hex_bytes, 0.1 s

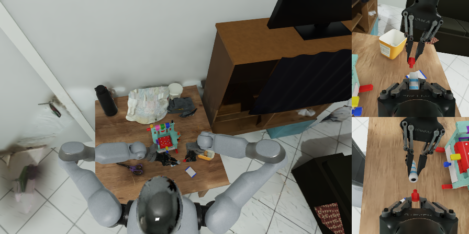R 89 1278 440, -32 95 -5, -15 0 99, 17. L 30 1285 426, 80 60 -3, 13 -23 -96, 20. Camera 1403, 1 86 52, 100 -2 0

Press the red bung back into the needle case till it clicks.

8137ED7DF8247CD7D4FFF7EC7FD7F77E37D1808FFF
